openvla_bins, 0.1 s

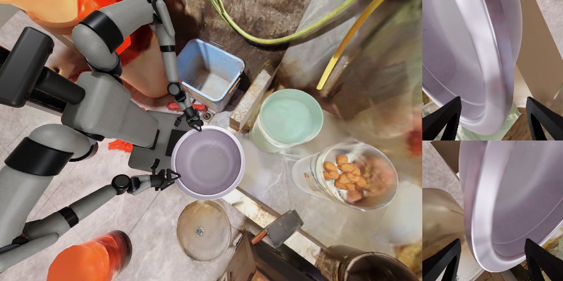R -182 197 724, 70 11 70, 61 -60 -52, 62. L -67 -77 810, 45 71 54, -13 -55 83, 62. Camera 1063, -12 -23 -97

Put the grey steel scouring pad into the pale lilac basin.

126 128 123 128 128 128 178 126 126 125 128 128 129 179
